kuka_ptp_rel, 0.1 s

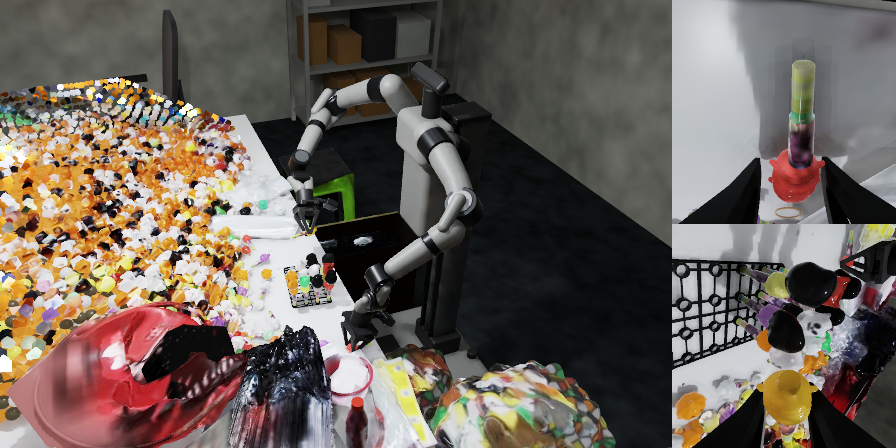R joints -51 49 -68 -107 -57 -30 -11, 397 13 161, 17 75 -64, -10 66 74, 25. L joints -34 72 -53 -89 -89 -39 -14, 404 397 18, 27 2 -96, -10 99 -1, 36. Camera 868 1480 1242, -30 -77 -56, -93 36 0

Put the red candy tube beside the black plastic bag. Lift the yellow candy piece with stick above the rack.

R: GRIP(0.0)
L: PTP_REL {A1 -0.06, A2 -0.17, A3 0.00, A4 0.05, A5 -0.07, A6 -0.12, A7 -0.05}
L: GRIP(41.3)
